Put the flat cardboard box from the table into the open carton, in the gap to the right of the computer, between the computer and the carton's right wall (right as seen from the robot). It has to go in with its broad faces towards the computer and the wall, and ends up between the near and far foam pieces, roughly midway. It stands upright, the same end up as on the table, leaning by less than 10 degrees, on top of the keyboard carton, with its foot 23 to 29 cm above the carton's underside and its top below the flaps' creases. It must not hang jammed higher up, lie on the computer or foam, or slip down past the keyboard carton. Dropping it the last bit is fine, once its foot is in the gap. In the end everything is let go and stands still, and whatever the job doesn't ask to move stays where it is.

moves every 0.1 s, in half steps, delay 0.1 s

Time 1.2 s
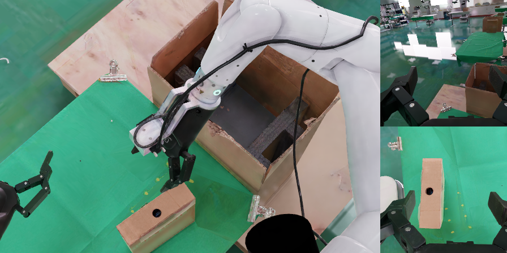C568 R476779331459585466441504581096e564708362 L430729337532505595594510467096e431737204

R512584455529494457500
R523572460525494464500e394454457
R524558465520494472500e420456459
R522538481513496482500
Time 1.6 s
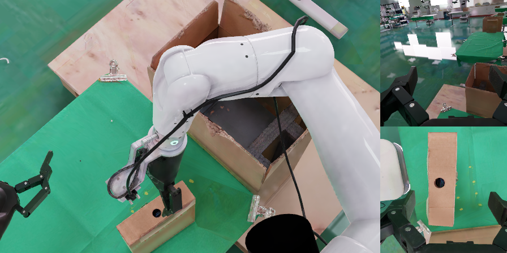C568 R479796323485597483442505581096e541700355 L430729337532505595594510467096e431737204

R515524483507498488500
R507510493503500495500
Re496484495
Re501484498
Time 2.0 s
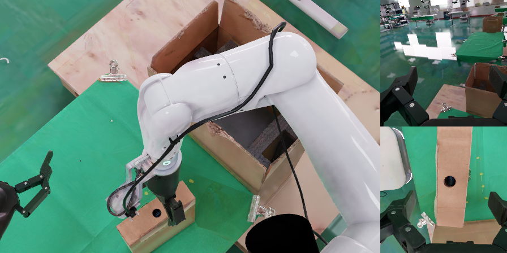C568 R482800321492599487441506581096e534698352 L430729337532505595594510467096e431737204

hold
hold
hold
R496516502502500501490
R493532503502500501490
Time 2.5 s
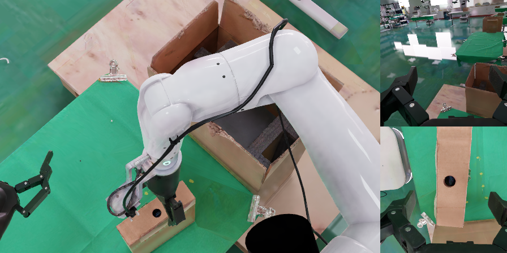C568 R481800321492599488441505581095e534697352 L430729337532505595594510467096e431737204

R493558500502500501493
R490576496e490526496
R497560493501500498488e490516494
R499536494501500498488
